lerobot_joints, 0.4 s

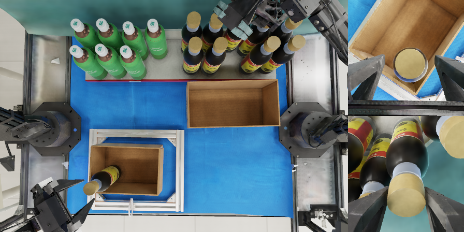R joints -45 12 -23 0 100 -92, 298 -176 300, 2 1 -100, 69 73 2, 35. L joints -65 -19 24 36 89 -99, -168 253 270, 31 -50 -81, -84 -54 1, 53. Camera 3 2 870, 6 2 -100, 0 -100 -2
{"right_j1.pos": -45.2, "right_j2.pos": 12.0, "right_j3.pos": -23.4, "right_j4.pos": -0.3, "right_j5.pos": 100.2, "right_j6.pos": -92.1, "right_grip.pos": 58, "left_j1.pos": -64.8, "left_j2.pos": -19.4, "left_j3.pos": 24.4, "left_j4.pos": 35.7, "left_j5.pos": 89.0, "left_j6.pos": -98.7, "left_grip.pos": 88}

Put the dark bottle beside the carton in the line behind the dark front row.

{"right_j1.pos": -45.4, "right_j2.pos": 13.1, "right_j3.pos": -23.2, "right_j4.pos": 0.1, "right_j5.pos": 100.3, "right_j6.pos": -92.5, "right_grip.pos": 0, "left_j1.pos": -64.8, "left_j2.pos": -19.4, "left_j3.pos": 24.4, "left_j4.pos": 35.7, "left_j5.pos": 89.0, "left_j6.pos": -98.7, "left_grip.pos": 89}
